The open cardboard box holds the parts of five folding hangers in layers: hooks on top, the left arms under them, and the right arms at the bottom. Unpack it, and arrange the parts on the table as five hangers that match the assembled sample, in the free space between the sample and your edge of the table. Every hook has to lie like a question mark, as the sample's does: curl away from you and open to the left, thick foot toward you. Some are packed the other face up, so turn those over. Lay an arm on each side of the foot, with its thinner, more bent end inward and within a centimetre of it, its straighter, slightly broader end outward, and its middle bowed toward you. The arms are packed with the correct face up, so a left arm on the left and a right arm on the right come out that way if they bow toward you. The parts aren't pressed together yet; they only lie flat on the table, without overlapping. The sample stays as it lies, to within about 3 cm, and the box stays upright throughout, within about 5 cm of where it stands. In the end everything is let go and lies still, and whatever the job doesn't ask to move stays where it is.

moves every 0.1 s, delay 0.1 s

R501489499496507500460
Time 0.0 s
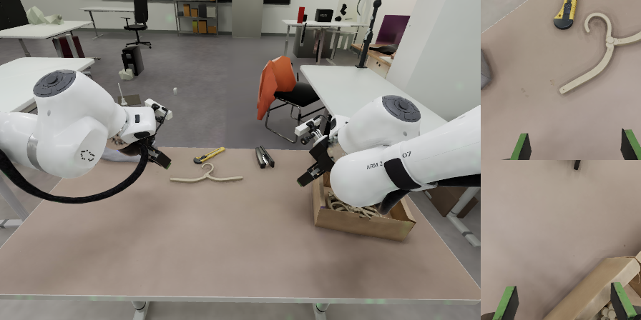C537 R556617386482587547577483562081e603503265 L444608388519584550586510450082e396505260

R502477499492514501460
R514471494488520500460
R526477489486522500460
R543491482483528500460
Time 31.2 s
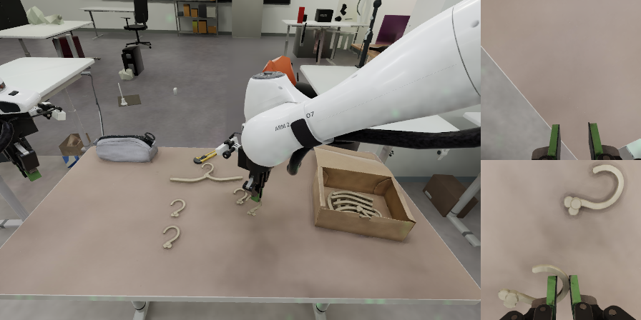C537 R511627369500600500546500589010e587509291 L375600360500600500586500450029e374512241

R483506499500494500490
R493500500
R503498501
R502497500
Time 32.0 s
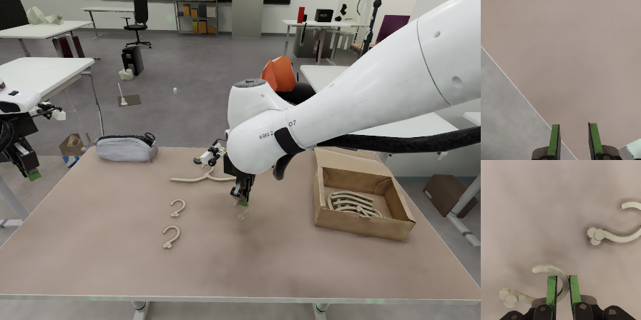C537 R507629369500600500541500591010e584511295 L375600360500600500586500450029e374512241

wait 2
R500515500500499500490
R500529500500498500490
R499534501
R499526503
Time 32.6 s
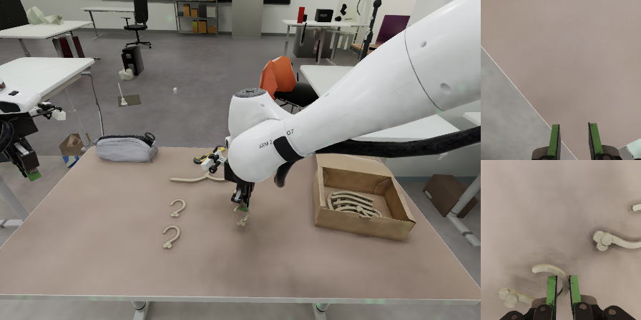C537 R507638368500600499539501592010e583512298 L375600360500600500586500450029e374512241

R499512502
R499508501
R499505501501500500514
R499503502501500500509
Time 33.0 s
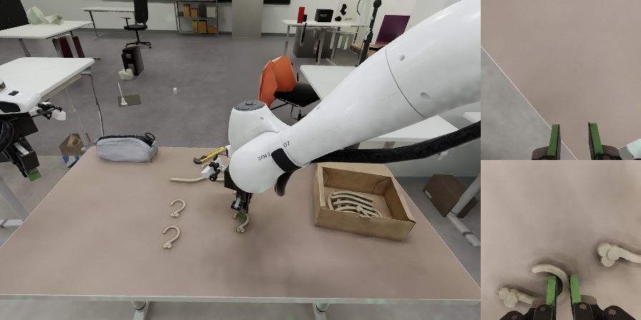C537 R507641369500600499539501592010e582513300 L375600360500600500586500450029e374512241

R499501501500500500509
hold
hold
hold
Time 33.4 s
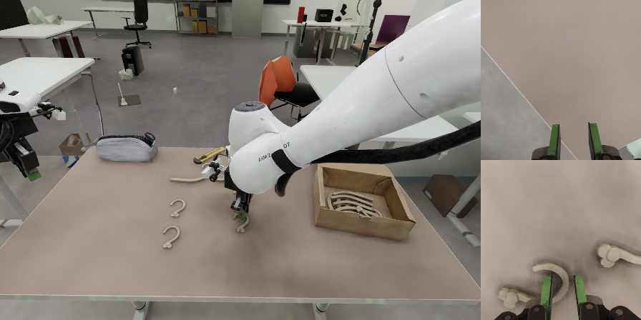C537 R507641369500600500539500592019e582514301 L375600360500600500586500450029e374512241

hold
hold
R504485500
R508471500
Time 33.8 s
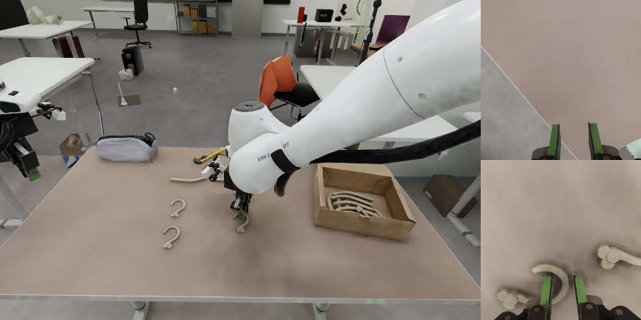C537 R507641369500600500539500592019e583512298 L375600360500600500586500450029e374512241

R530458498500504500500
R550460496500507500500
R564466496500510500500
R563469496500512500500
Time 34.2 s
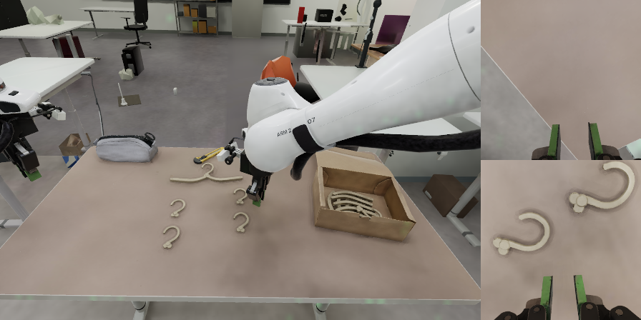C537 R525624369500600500548500588019e591507285 L375600360500600500586500450029e374512241

R562471496500513500500
R564473496500514500500
R568480495500515500500
R568488495500516500500
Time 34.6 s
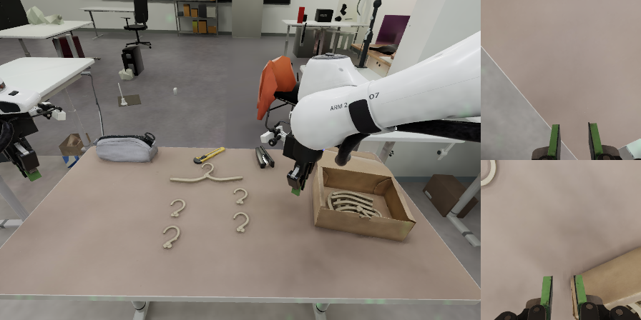C537 R551613367501600500565500576019e600503268 L375600360500600500586500450029e374512241

R570497496500515500500
R570500497501514500500
R570501497501513500500
R570501497501512500500
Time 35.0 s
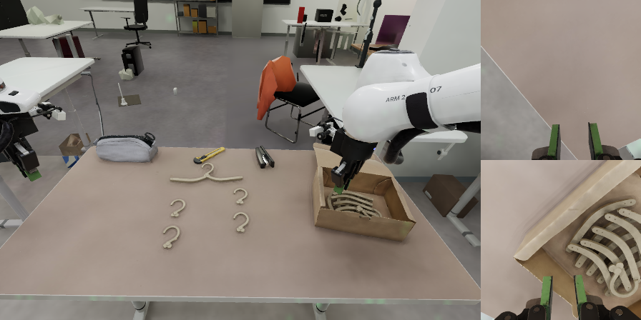C537 R580612366500600500580500560019e604504258 L375600360500600500586500450029e374512241

R559514497500508500500
R548528498500506499500
R523538499
R509538501
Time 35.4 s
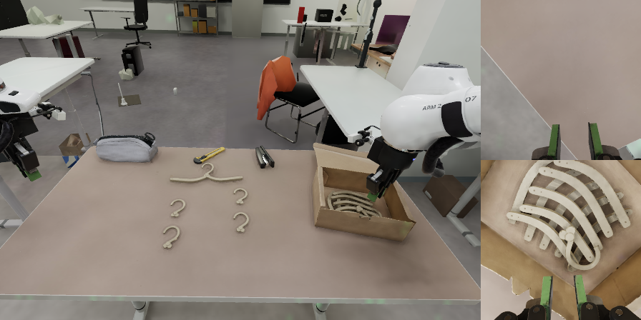C537 R600621365500600499586500551019e605504257 L375600360500600500586500450029e374512241

R499521501
R500507501
R501497501
hold
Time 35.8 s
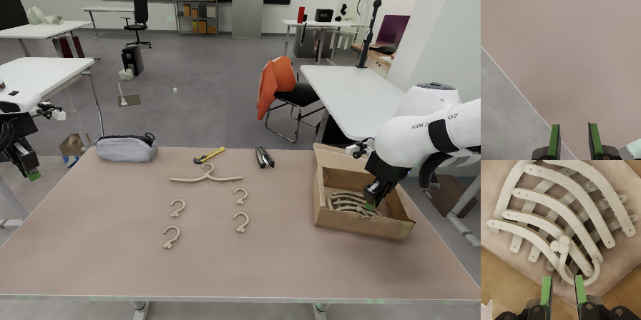C537 R599626365500600500586500552019e605503261 L375600360500600500586500450029e374512241

hold
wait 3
R499512500
R498524501500502500500
R498527501
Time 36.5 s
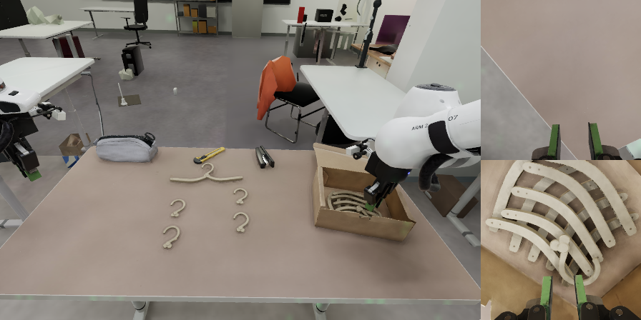C537 R599631365501600499586500550019e605503263 L375600360500600500586500450029e374512241

R499519502
R500509501
R500507500
R500504501500500501480
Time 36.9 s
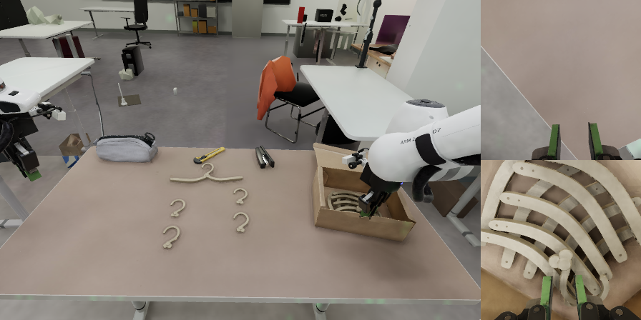C537 R599636365501600500587500550019e604503268 L375600360500600500586500450029e374512241

R500502501500500501480
R500500501500500501483
R500500500500500500491
R500500500500500500491
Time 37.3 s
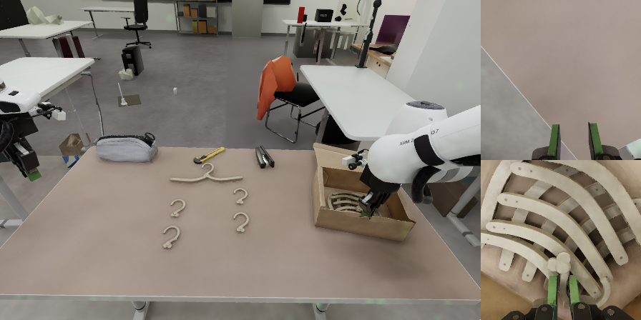C537 R599637365500600500587500550008e605503267 L375600360500600500586500450029e374512241

R500500500500500500491
R500485500
R500469500
R496448498500494500491
R492440495500489500491
R474454489499482500491
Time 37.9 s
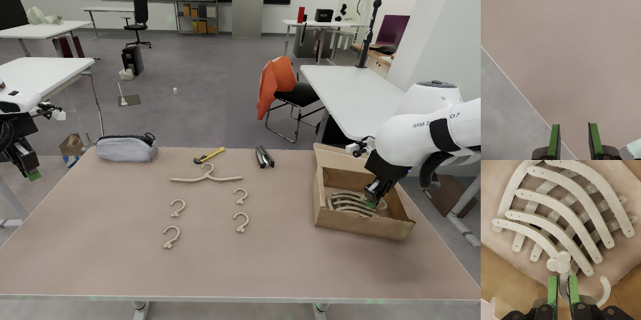C537 R598619365500600501582499557008e606504258 L375600360500600500586500450029e374512241

R459471484499477500491
R443492479499470500491
R440498478500465500491
R442501477500462500491
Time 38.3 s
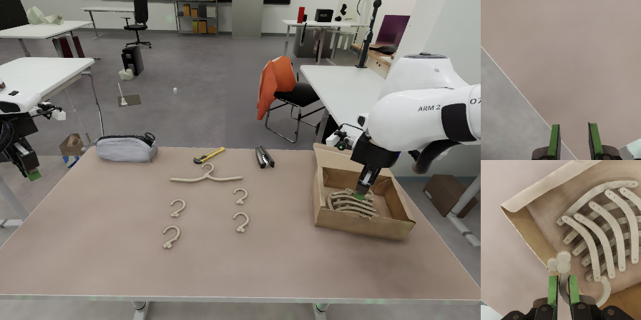C537 R577612358501600500550500586008e608505250 L375600360500600500586500450029e374512241

R444500479500462501491
R447500481499462501491
R447500481499462500491
R446505482500462500491
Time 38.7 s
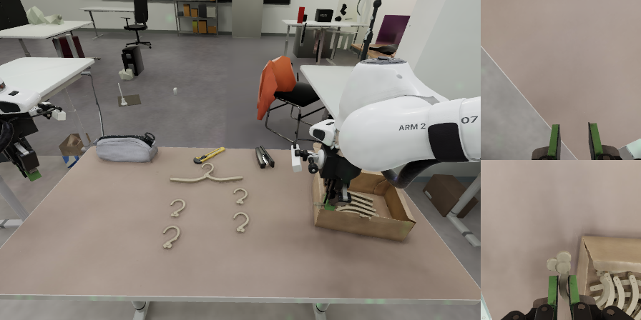C537 R554612349501600500494500600008e610505252 L375600360500600500586500450029e374512241

R446509482500462501491
R446518481499462501491
R444523481499463500491
R442527482500466500491
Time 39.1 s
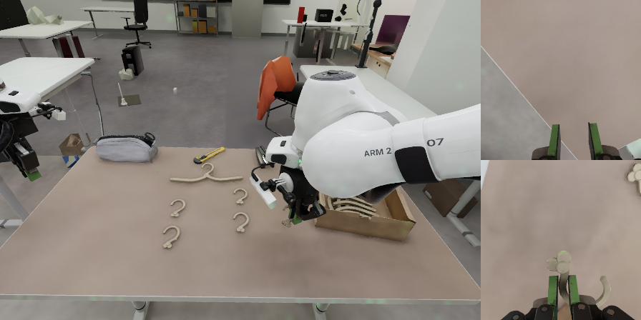C537 R532618341500600500441500581008e606504261 L375600360500600500586500450029e374512241

R442527481500470500491
R453522485500479500491
R461517489500486500491
R482508496500494500491
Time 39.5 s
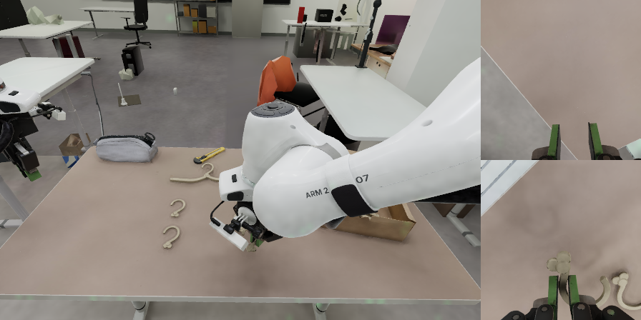C537 R511628334500600500418500557008e596504272 L375600360500600500586500450029e374512241

R494502499
R502498501
hold
hold
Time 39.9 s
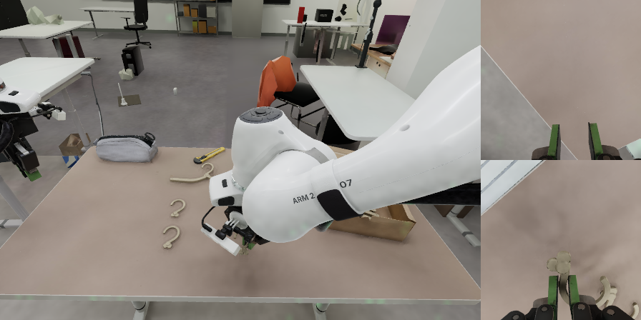C537 R510629334500600500417500556008e593504274 L375600360500600500586500450029e374512241

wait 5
R499515500
R499530501
R498535502
R498526503
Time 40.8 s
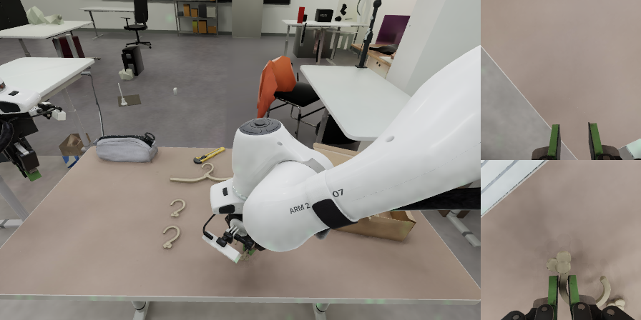C537 R510638334500600499417501556008e591505277 L375600360500600500586500450029e374512241

R499512502
R500508501
R499505501501500500514
R499503502501500500510
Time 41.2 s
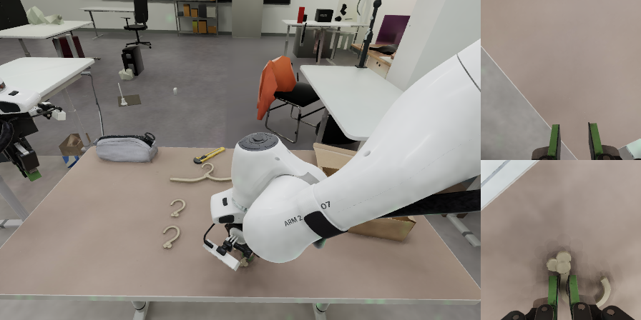C537 R510642334500600500417500556008e588506280 L375600360500600500586500450029e374512241

R499501501500501500509
hold
hold
hold
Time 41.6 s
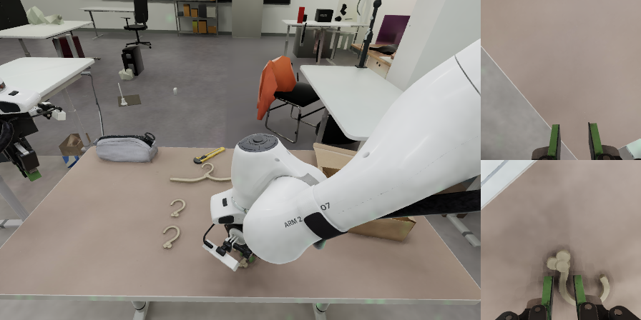C537 R510642334500600500417500556018e588506280 L375600360500600500586500450029e374512241

hold
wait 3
R503486502
R505473503
R524461513500504500500
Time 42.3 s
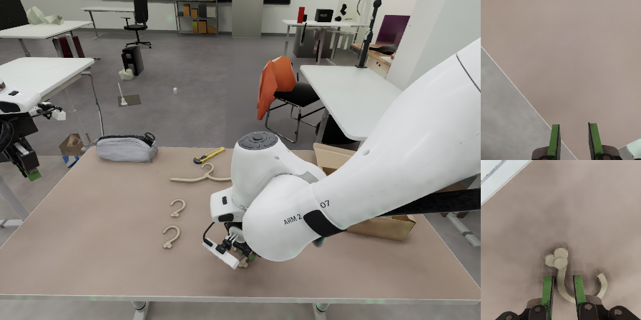C537 R510637335500600500417500556018e591505278 L375600360500600500586500450029e374512241

R540462522500508500500
R553468531500512500500
R551471529500514500500
R551472529500516500500
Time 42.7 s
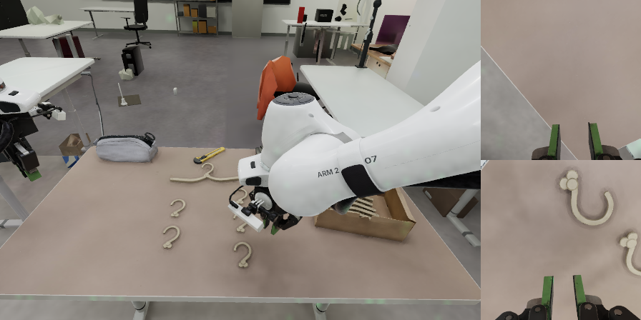C537 R529623346500600500428500569018e601503269 L375600360500600500586500450029e374512241

R552472530500517500500
R554477531500518500500
R553481532500518499500
R555490533500518499500
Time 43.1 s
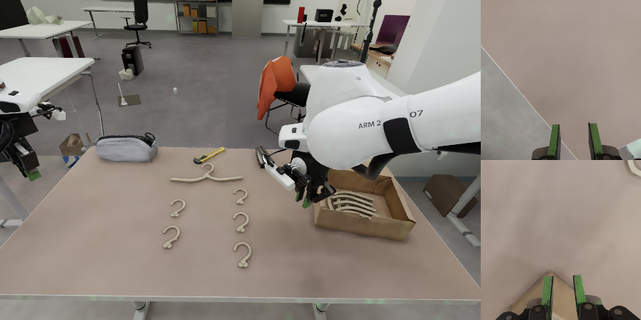C537 R551613360500600501449499586018e607503264 L375600360500600500586500450029e374512241

R556495534499517500500
R556501534500515500500
R555503535500513500500
R541519527500509499500
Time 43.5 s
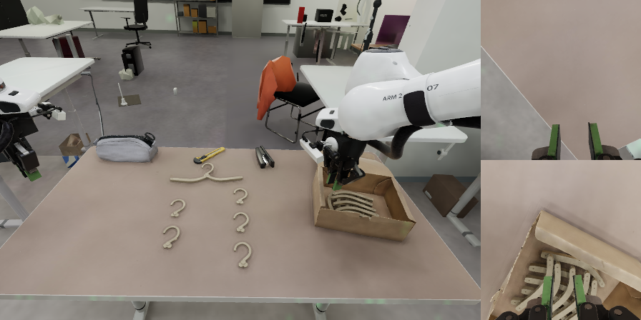C537 R574612374500600500470500596018e607503268 L375600360500600500586500450029e374512241

R531534520500506500500
R513541510
R504535504
R498517499
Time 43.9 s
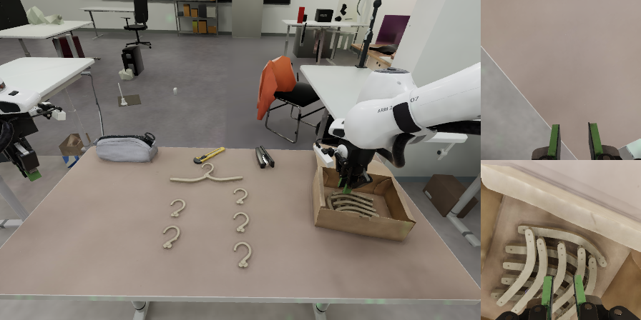C537 R583626379500600500475500597018e605504276 L375600360500600500586500450029e374512241

R498505499
R499498500
R500498499
hold
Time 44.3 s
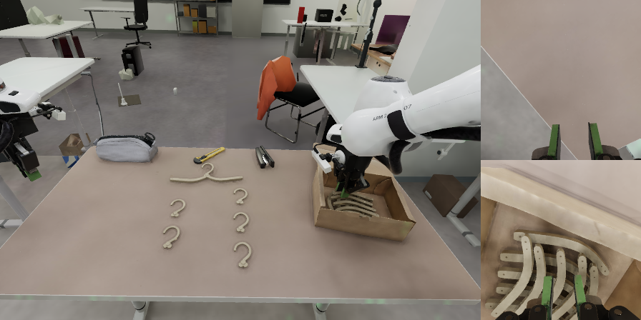C537 R582628379500600501475500597018e604504278 L375600360500600500586500450029e374512241

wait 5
R499512499
R498525499
R498529501
R499522503
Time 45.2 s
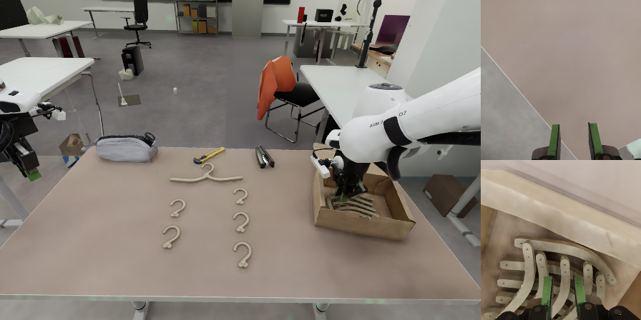C537 R582635378500600500475500597018e603504280 L375600360500600500586500450029e374512241

R500510502
R500507501
R500505501500499500482
R500503502500499500482
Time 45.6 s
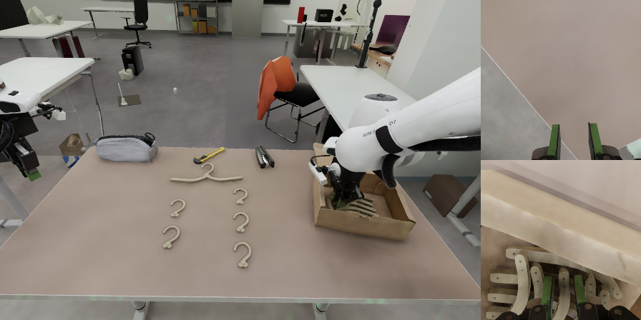C537 R582638378500600500475500597015e602505284 L375600360500600500586500450029e374512241

R500501502500500500485
R500500502500500500490
R499501501500500500490
R499501501500500500490
hold
R500484501
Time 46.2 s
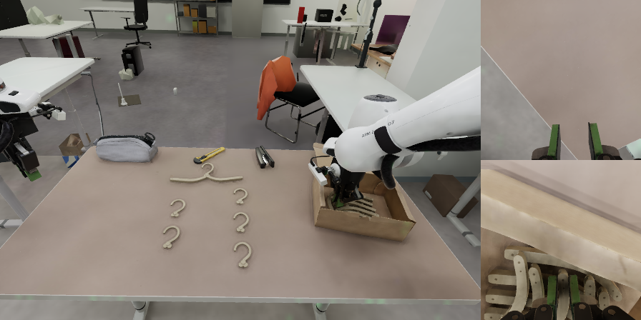C537 R582639379500600500475500597009e603505282 L375600360500600500586500450029e374512241

R500469500
R498447499500507500490
R496439497500513499490
R481451498499522499490
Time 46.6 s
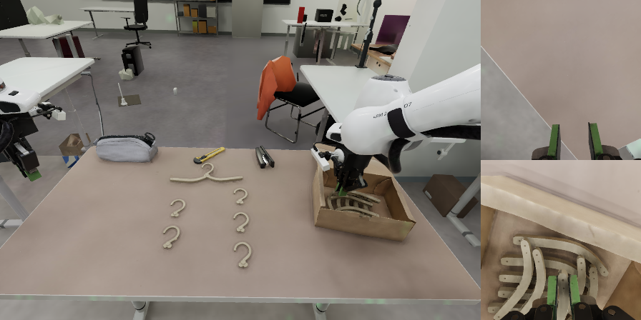C537 R581621379499600501484499599009e605504276 L375600360500600500586500450029e374512241

R468466497499529499490
R457488499499535499490
R455496499500538499490
R457501499500539499490
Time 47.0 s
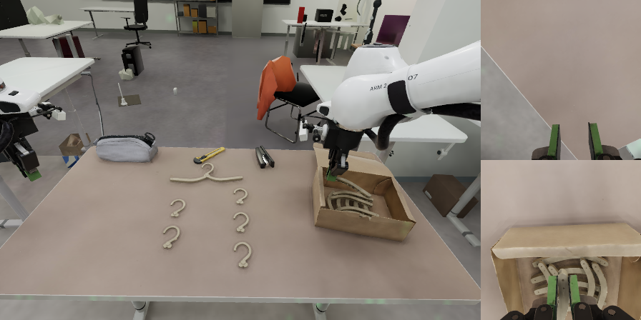C537 R565612378499600500534500594009e603503273 L375600360500600500586500450029e374512241

R458501499500539499490
R461501499500539500490
R462502499500539500490
R463505499500539499490
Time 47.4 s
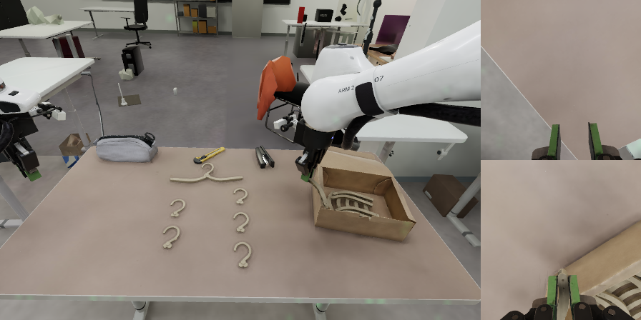C537 R548613378499600500580501560009e598504278 L375600360500600500586500450029e374512241

R463507500500538499490
R464510501500539499490
R465511501501539499490
R464512500501538499490
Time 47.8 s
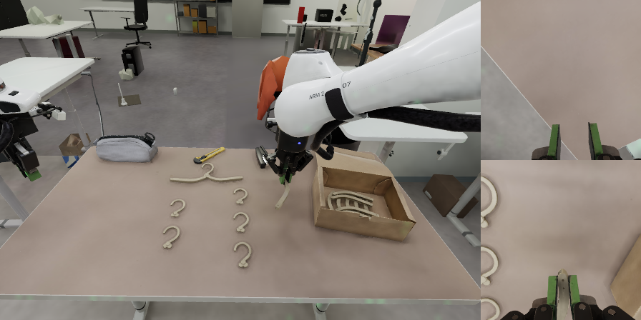C537 R533616378499600499600501505009e593506285 L375600360500600500586500450029e374512241

R463513500501539499490
R461515501500539499490
R459516501500538499490
R453517500501538499490
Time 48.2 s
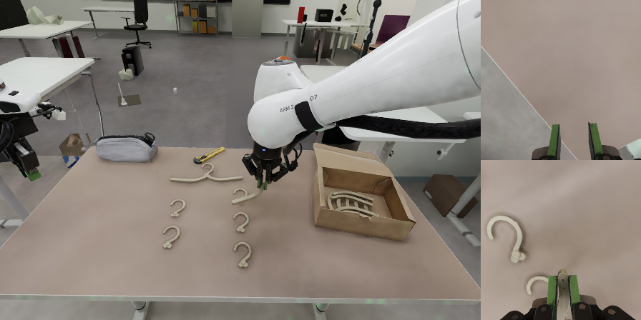C537 R516623377499600499586500450009e586510293 L375600360500600500586500450029e374512241

R450518500501537499490
R455516500501528499490
R463514502501519499490
R483506504501509500490
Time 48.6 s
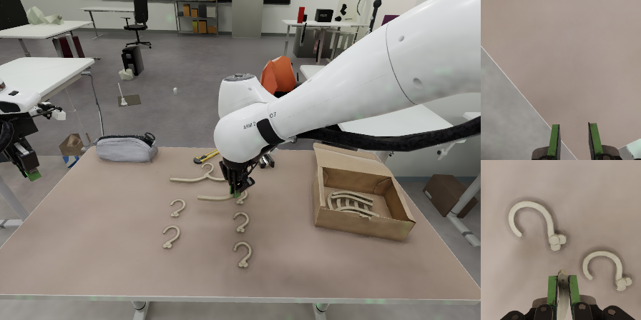C537 R498630377500600499558500418009e578515301 L375600360500600500586500450029e374512241

R495501502
R504498502
R502498500
hold
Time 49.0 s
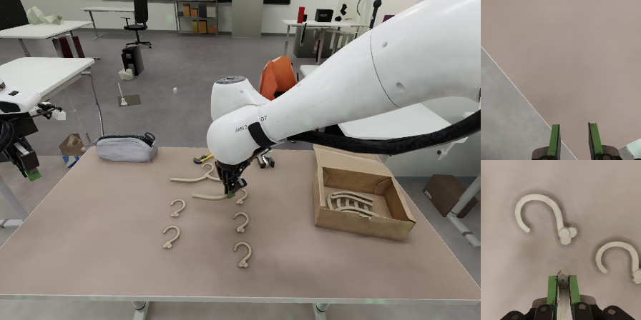C537 R497630377500600500556500417009e577516302 L375600360500600500586500450029e374512241

hold
hold
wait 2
R500513501
R500526501
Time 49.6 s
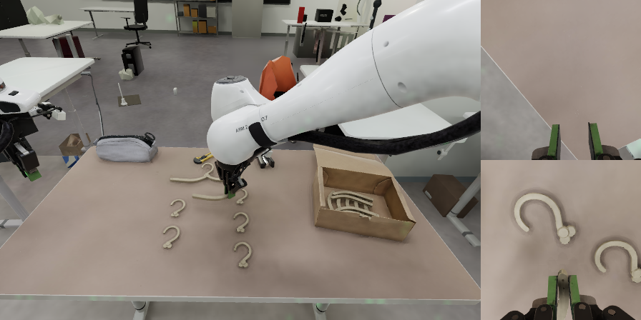C537 R497631377500600500556500417009e576517303 L375600360500600500586500450029e374512241

R500530502
R500522502
R500510501
R499507500
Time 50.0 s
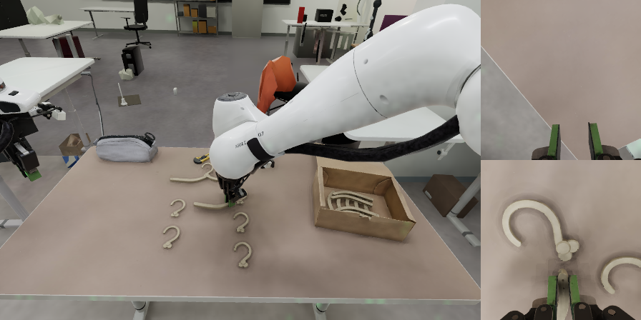C537 R497640377499600500556500417009e574519306 L375600360500600500586500450029e374512241

R499505502500500499514
R500502502500500499510
R500500502500500499510
hold
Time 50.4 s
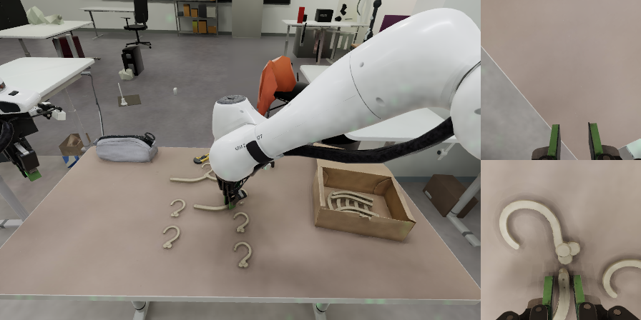C537 R497641377500600499556500417019e574520306 L375600360500600500586500450029e374512241

hold
hold
hold
hold
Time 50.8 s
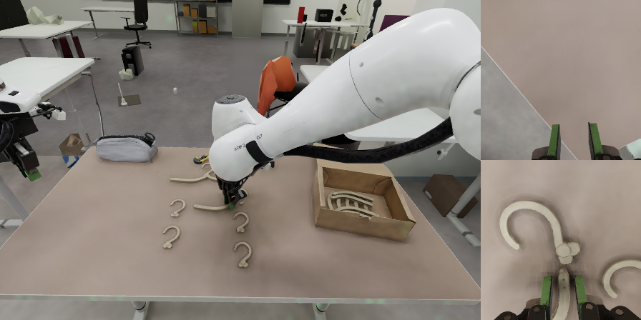C537 R497642377500600499556499417019e574519306 L375600360500600500586500450029e374512241

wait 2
R503487500
R506473500
R526463501500490500495
R545466501499481501495
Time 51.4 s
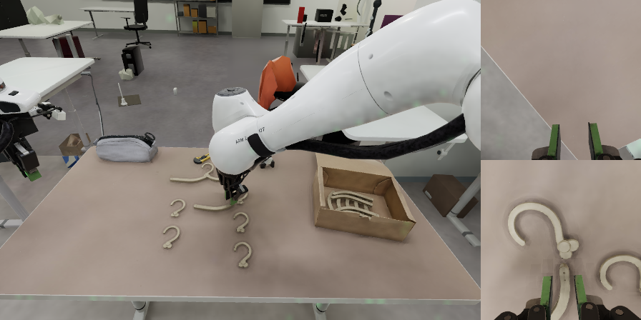C537 R500632378501600500561499421018e578516302 L375600360500600500586500450029e374512241

R560474503499473501500
R561477502500467501500
R555479500500464501500
R554480500499463501500
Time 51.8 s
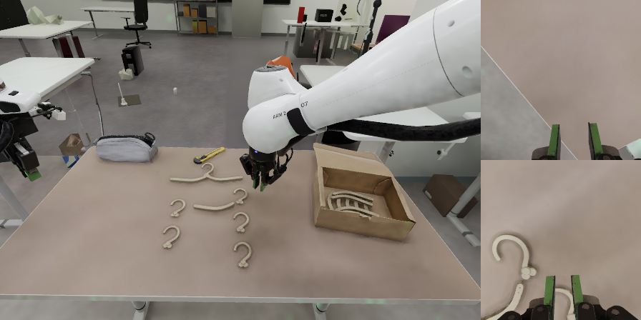C537 R525622380501600501590499456014e589509292 L375600360500600500586500450029e374512241

R551481502499463501500
R549482502499463501500
R548485501499463501500
R549487501499463500500
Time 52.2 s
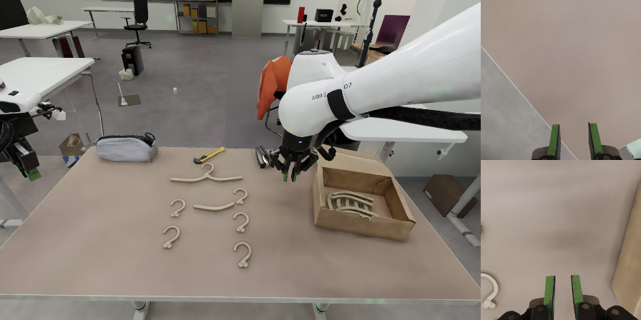C537 R545615381501600500599499511014e596505282 L375600360500600500586500450029e374512241

R551491502500463501500
R552494502500463501500
R557498502500463501500
R559500503500463501500
